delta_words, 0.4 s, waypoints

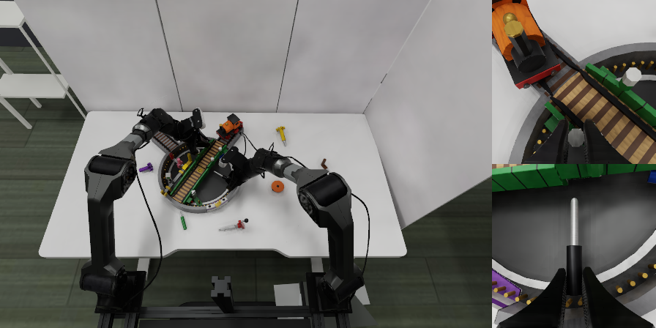R -32 895 462, -52 85 13, 51 18 84, 11. L -125 860 594, 63 76 16, 24 0 -97, 11. Camera 939, 2 86 51, 100 -3 0

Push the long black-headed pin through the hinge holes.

R tipaway 0 close 11 L left 1 down 9 tipaway 0 close 11
